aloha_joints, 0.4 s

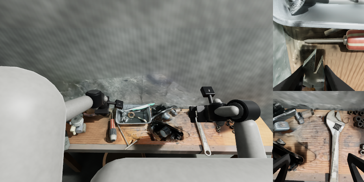R joints 25 18 11 -149 37 89 19, 418 -222 156, 53 3 -85, 3 -100 -1, 89. L joints -27 43 -49 -88 -32 31 -56, 519 250 34, 15 6 -99, -99 -2 -15, 32. Torso joints 562. Base. Camera 64 60 671, 70 1 -71, 0 -100 -1
[-0.474, 0.742, -0.852, -1.534, -0.564, 0.544, -0.972, 0.36, 0.429, 0.319, 0.194, -2.605, 0.641, 1.555, 0.334, 0.99, 0.562, 0.000, 0.000, 0.000]

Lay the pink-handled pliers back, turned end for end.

[-0.459, 0.718, -0.837, -1.489, -0.565, 0.524, -0.955, 0.00, 0.429, 0.319, 0.194, -2.605, 0.641, 1.555, 0.334, 0.99, 0.562, 0.000, 0.000, 0.000]
